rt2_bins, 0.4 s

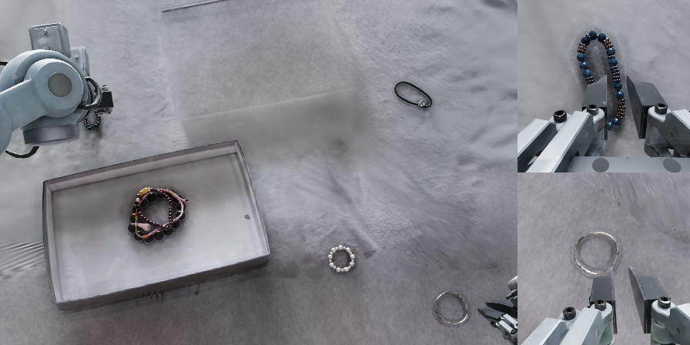R 277 -341 53, 35 25 -90, 57 -82 0, 15. L 615 243 21, 42 6 -90, 16 -99 1, 17. Camera 152 -1 862, 38 -3 -92, -2 -100 2

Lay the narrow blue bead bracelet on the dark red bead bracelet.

0 128 128 128 128 128 128 218 128 128 124 128 128 128 210
